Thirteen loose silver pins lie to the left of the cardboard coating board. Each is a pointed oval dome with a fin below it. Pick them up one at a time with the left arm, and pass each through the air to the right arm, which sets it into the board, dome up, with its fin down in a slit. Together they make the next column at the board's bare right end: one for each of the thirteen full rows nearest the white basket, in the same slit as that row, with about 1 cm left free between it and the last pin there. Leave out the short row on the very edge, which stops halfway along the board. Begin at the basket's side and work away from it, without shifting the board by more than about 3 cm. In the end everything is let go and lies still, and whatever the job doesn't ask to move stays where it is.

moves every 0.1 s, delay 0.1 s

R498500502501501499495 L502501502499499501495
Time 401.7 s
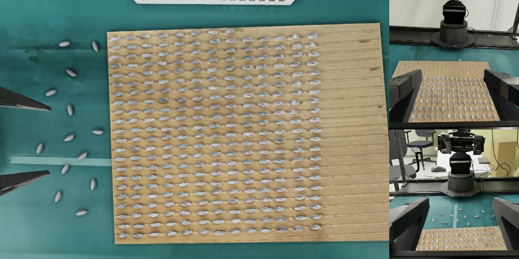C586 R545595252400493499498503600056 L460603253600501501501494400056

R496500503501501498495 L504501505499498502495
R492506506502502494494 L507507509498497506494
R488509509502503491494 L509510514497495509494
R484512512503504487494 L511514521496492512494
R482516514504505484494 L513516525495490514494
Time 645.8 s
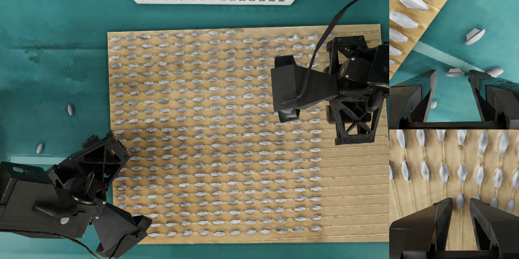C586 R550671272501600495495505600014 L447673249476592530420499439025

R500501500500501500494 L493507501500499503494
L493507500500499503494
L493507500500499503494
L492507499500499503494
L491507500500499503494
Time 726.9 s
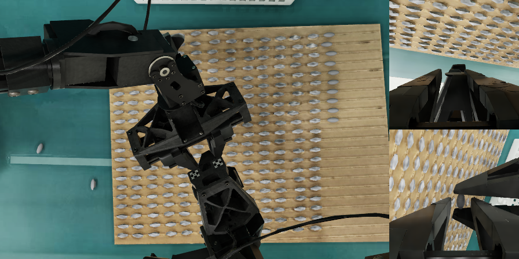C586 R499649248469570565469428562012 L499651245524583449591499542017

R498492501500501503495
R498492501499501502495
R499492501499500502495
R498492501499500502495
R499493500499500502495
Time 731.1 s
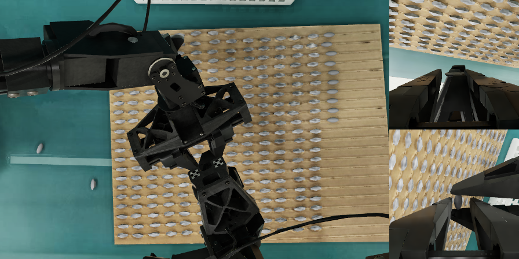C586 R499649248469569565470428563012 L499651245525583449590499543017

R499494501
R499494501
R499495501
R499495501
R499495501
R499494501
R499495501
R499494501
R499495501
R499494501
R499494501
R500495501
R499494501
R499495501
R499495501
R499495501
R499495501
R499494501
R499496501 L501500500
R499497500 L501500499
R500498500499500500500 L501500498499500500500
R500497498 L501499499
R500497499
R500497499
R499497499
R499497499
R499497500
R499497500
R499497500
R499498499
R499498500
R499498500
R499498500
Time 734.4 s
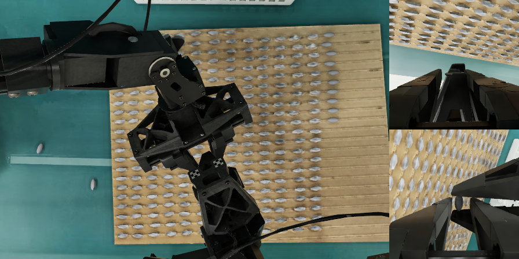C586 R499648247469570564470429563011 L500650245525582449590500543017

R499498501
hold
R499498500
R500498500
hold
R499498500
R499498500
R499498500
R499498499
hold
hold
R499498500
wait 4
R500499500500499500495
R499499500500499500495
R500499501500500500495
R500498500501500500495
R499497501501500500495
R499498501501499500495
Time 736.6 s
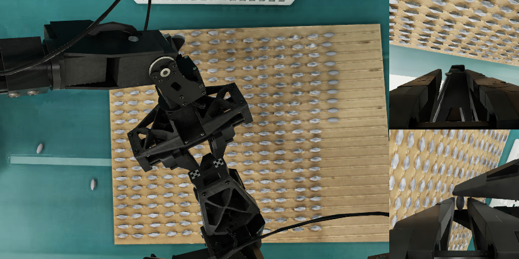C586 R499648247469571564469429564006 L500650245525582449590500543017

R499498501501499501507
R499498501
R499498501
R499498501
R500498501
R499498501
R500497501
R499498501
R499498501
R500498501
R500498501
R499498501
R500498502
R500498501
R500497501
R500497501
R500498501
R499498501
R500498501
R500498501
R499498501
R499497502
R499498501
R500498501
R500498501
R500498501 L500500500500500500514
R500497501 L500501500500500500512
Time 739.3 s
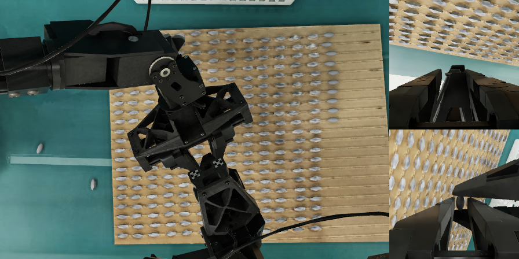C586 R499648247469570564469429563006 L500650245525582449590500543020

L500501500500500501506
R502503500
R502503500
R502505499
R504503495499501499500 L500493502500500499500
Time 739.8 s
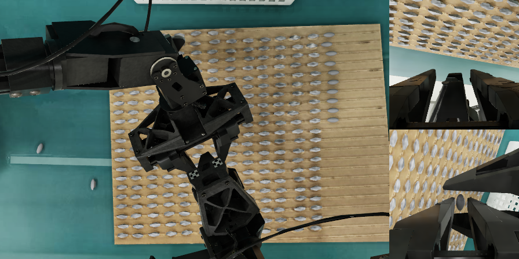C586 R498647248467570564470428563006 L500651245525582449590500543029

R506501491 L500487505
R513499487498501497500 L498484506501502498500
R519496483497501496500 L497482508501503497500
R528500483494503496500 L493484509503507497500
R534505485492504495500 L490487509504510498500
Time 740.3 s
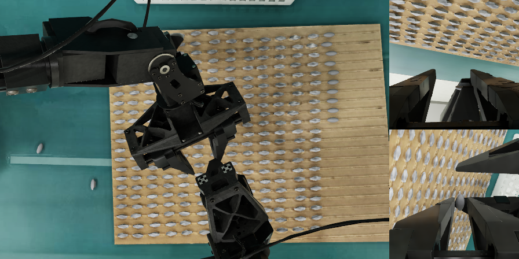C586 R503645245470572563470431566006 L498649245522583448591501540029

R538513491489506494500 L487493505504513499500
R541517497487508493500 L485498502504516500500
R534517498489507494500 L488499503504514500500
R534518501489507495500 L486498502504514499500
R537520504488508494500 L484497501504516499500
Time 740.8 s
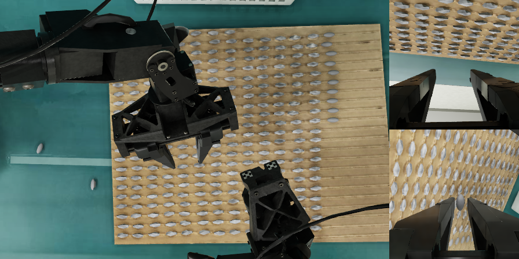C586 R519649243481583552473445579006 L491650247510586449598501520029

R532517504489507495500 L485497500504514499500
R533519507488508495500 L484498501504514499500
R536521509486508494500 L482498501504517499500
R531518508489507495500 L483499500504514500500
R530519511488507495500 L482499500504514500500
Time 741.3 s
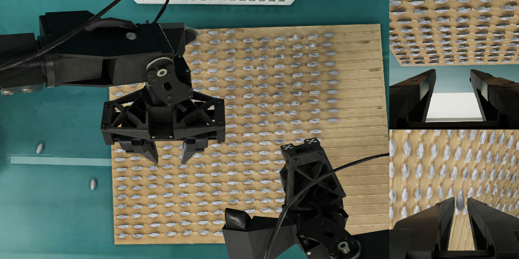C586 R532655247491592537481462590006 L485651247499588453600501498029

R533521513486507495500 L481500500504517499500
R528519513488506495500 L483499501504514499500
R528519515488507496500 L482499500504515499500
R531522517486508495500 L480500501505517498500
R525518514488507496500 L483500501504514499500
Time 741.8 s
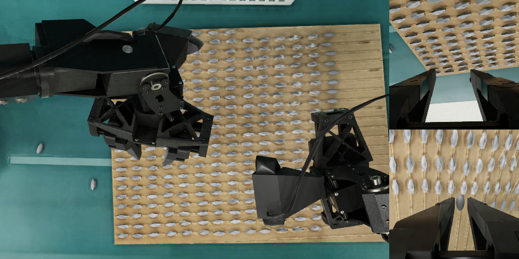C586 R542660252496598522487478597006 L479653248491591459598500479029

R522518514490507497500 L483500501504515498500
R523520512489505496500 L480501502504518498500
R519522510491504496500 L476502502505521498500
R516522507493504496500 L476503501506522497500
R511519501495503497500 L476503502506522497500
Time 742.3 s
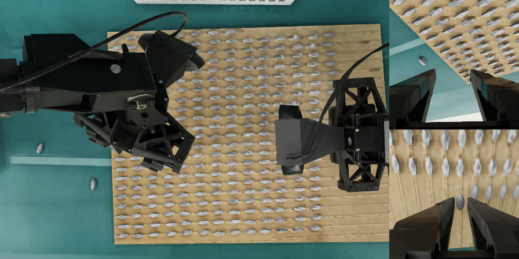C586 R550665260499600508495492600006 L471655248483593468589500454029

R509517498497502496500 L476503502505522497500
R507514497498501496500 L476503503505521497500
R507512497498500496500 L476504503505521496500
R504509497499500497500 L476504503504522496500
R501506498499499498500 L477504502504522495500
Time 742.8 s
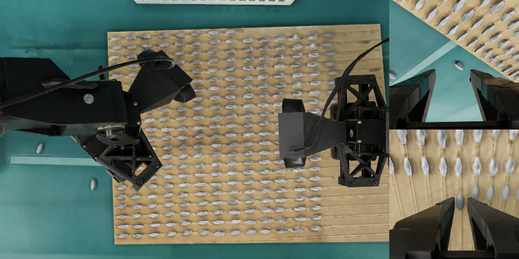C586 R551667260498600506497494600006 L461657249479596481569501428029

R501505497 L476504502504522495500
R502506497 L477505503504522495500
R501506497 L476505503503522496500
R502506498 L476506503503522496500
R501506498 L477506502503522495500
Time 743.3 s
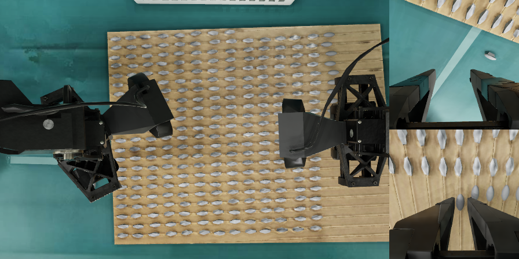C586 R551667260498600506497494600006 L451660250482598493539500408029

R502506497 L476507502503522495500
R502506497 L476507503502522495500
R502506497 L476507502501522495500
R501505498 L476507503501521495500
R501506497 L476507502501521496500
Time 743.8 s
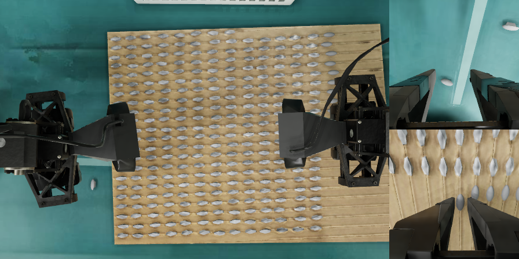C586 R551667260498600506497494600006 L443662251489599499511500401029

R502506498 L476507502501521496500
R502506498 L477507502500522495500
R502506498 L476508502499521496500
R501506498 L477508503499520496500
R502506498 L483507502500512498500
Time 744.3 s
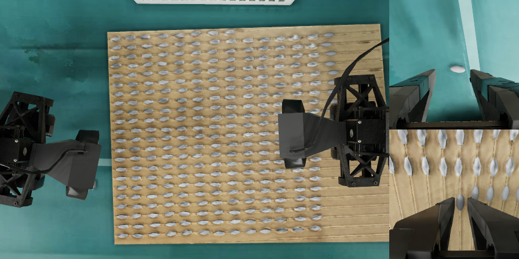C586 R551667260498600506496494600006 L433665251498600501474500403029

R502505498 L485508502500509499500
R501506498 L486509502499510499500
R502506498 L488508502499508499500
R502506498 L491509502500504500500
R502505498 L492510502500502501500
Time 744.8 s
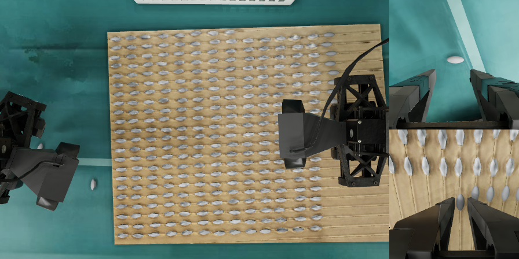C586 R551667260498600506496494600006 L430667251502600500463501407029

R501505498 L493511502500503501500
R502506497 L492510502500503502500
R502506498 L493510502500501503500
R502506498 L494509502
R502506498 L494508502
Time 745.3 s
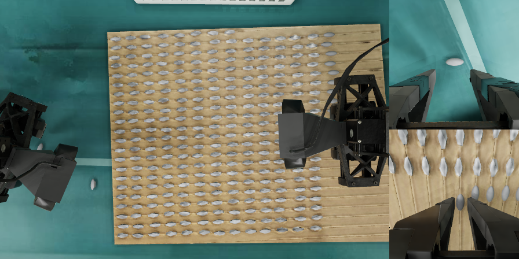C586 R551667260498600506496494600006 L429669252502600500461501408029

R502506497 L494506502
R501505498 L496504501500501501500
R502504498 L498502500
R502504499 L498502501
R502504498 L497502501
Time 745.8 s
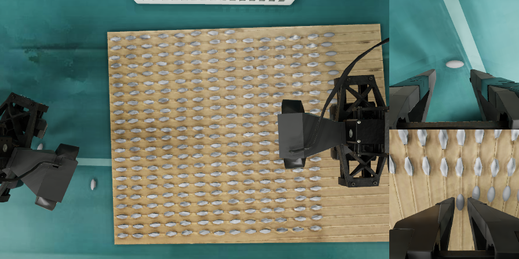C586 R551668260499600506496494600006 L429670251502600500461500408029

R502504498 L497502501
R502504499 L498502501
R502504499 L497502501
R502504498 L498502501
R502504498 L498502501
R502504498 L498502501
R501504498 L498502501
R501504499 L498502501
R501504499 L498502501
R501503499 L497502501
R501502499 L498502501
R501502499 L498502501
R501502499 L498502501
R501502499 L498502501
R500502499 L497503501
R501503499 L498502501
R501503499 L498502501
R501502499 L498502501
R501503499 L497502501
R501503499 L498502501
R501502499 L498502501
R501503499 L498502501
R501503499 L498502501
R501504499 L497504501500500502500
R501505500 L496506501500499503500
R500506500 L497509500500500504500
R500507501500501498500 L498510501500500503500
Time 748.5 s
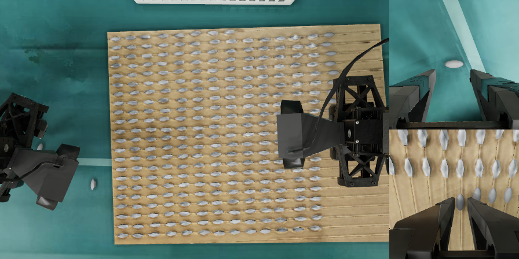C586 R551669260499600506496494600006 L429670251501600500461500408029

R501506501 L499507500
R500506501 L498507500500500502500
R499505500 L498509500
R500505500 L497508501
R501505500 L497507501500500502500
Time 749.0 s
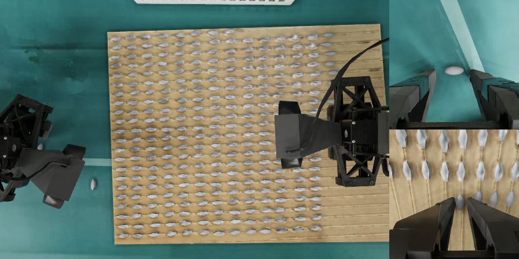C586 R551670260500600506496494600006 L429673251499600499461499408029

R501506500 L496507500500500503500
R502506500 L496505500
R501506501 L496504501
R501504500 L497503501
R500502500 L497503500
R500503500 L497503501
R500502500 L497503500
R500503500 L497503500
R500503500 L497503501
R500502501 L496504501
R501503500 L497503500
R501503501 L496503501
R501503500 L497503501
R500503501 L497503501
R501503501501500499500 L497503500500500502495
R500503502 L496504501500500502495
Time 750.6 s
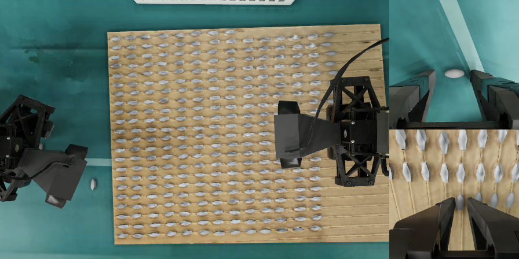C586 R550670260499600506496494600006 L429674251499600500461499408028

R500502502 L496504500500500502494
R500503503501500499500 L497503500500500502494
R500503503 L496503500500500502494
R500503502 L496503500500500502494
R501504501 L496503499500500502494
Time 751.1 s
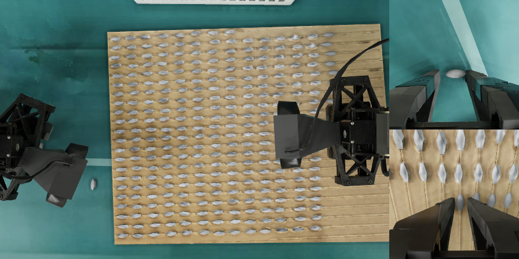C586 R550670260499600507495493600006 L429674252499600500461499408019

R501506501 L496503499500500502494
R501505501 L496503499500500502494
R502504501 L496503499500500502495
R502502501 L496503499500500502495
R502501500 L496503499500500502507
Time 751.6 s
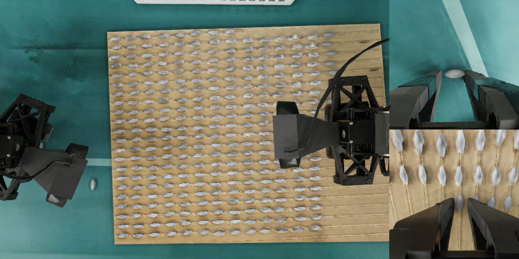C586 R550671261499600507495493600006 L429674252499600500461499408017

R502501500 L496503499
R502501501 L496503499
L496503499
L496504499
L496503499
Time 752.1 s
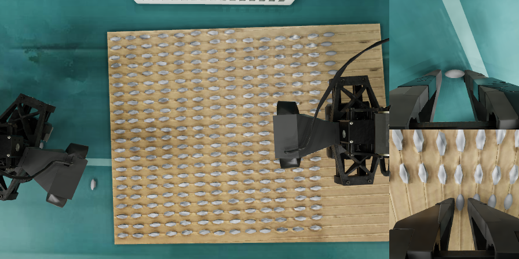C586 R550671261500600507495493600006 L429674252499600500462499408017

L495503500
L495504499
L496503499
R500501500500501500514 L496503499
L496503499
R500501499500500500496 L496503499
R500501498500500500494 L496503500
R500502498 L496504500
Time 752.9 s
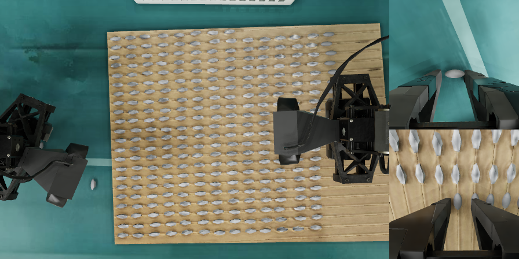C586 R550671261500600507497493600011 L429674252499600500462499408017

L495504500
R501501498 L496503500
L496503499
R501501498 L496503500
L496503500
L496503499
R500501498 L495502499
R501501498 L495500499
L494500498499515502500
R501501498 L495501499499530501500
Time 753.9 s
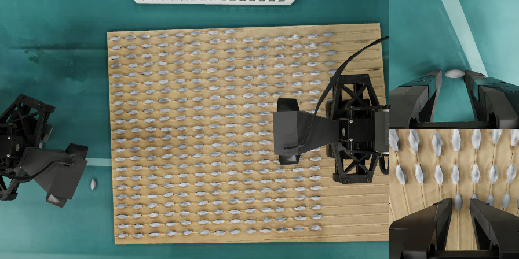C586 R550671261500600507497493600010 L429674252498600500459499409017

R500501498 L497501500499539500500
R501501498 L497502500499540500500
R501501498 L496502500499540501500
R500501498 L496502499499540501500
R501501498 L496502500500525501500
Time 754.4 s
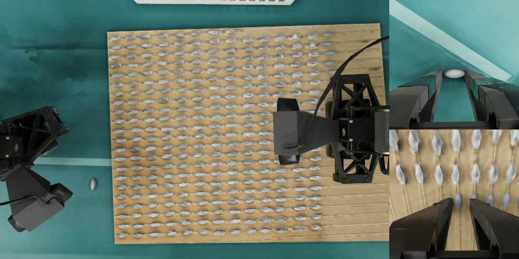C586 R550671261500600507497493600010 L429673252499600499415498448017

R501501498 L496502500500510501500
R501501498 L496502501500503501514
R501501498 L495502501500502501512
R501501498 L496502501500501501507
R501501498 L496502501
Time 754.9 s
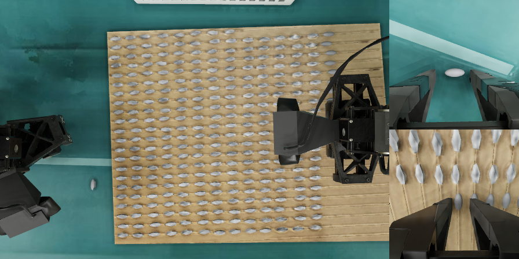C586 R550671261500600507497493600010 L430673251499600499408499462029

L496502501
R501501498 L496502501
R501501498 L495496501500500500500
R501501498 L497491501
R501501498 L496493501500500499500
L497494501
R501501498 L497494500500500499500
